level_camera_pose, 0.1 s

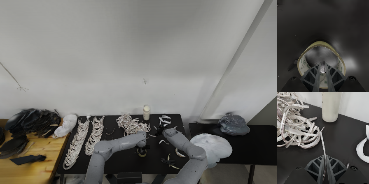R 163 1205 658, -41 69 60, 83 0 55, 2. L 10 1232 458, 1 100 0, 100 -1 -10, 8. Camera 1277, -1 71 71, 100 2 0
R541801415459569560583500555002 L502808364501600500600499490008

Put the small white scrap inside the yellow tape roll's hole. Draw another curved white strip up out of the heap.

R541801415459569560583500556000 L502813364500600500599500490000
